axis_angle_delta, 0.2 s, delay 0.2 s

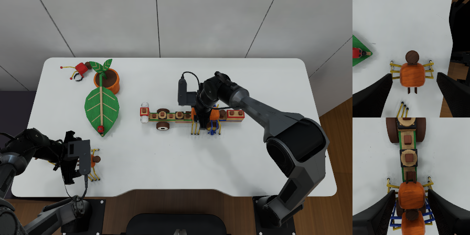R 327 -90 97, 6 15 -99, 100 -6 6, 58. L 157 297 97, 2 -26 -97, -99 -14 2, 76. Camera -1 -1 854, 38 -1 -93, -2 -100 1

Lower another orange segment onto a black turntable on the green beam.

right gripper: 5.8
left position: 0.2 -0.4 -1.2; rotation: 0.02 -0.97 0.23 0.2; gripper: 7.6
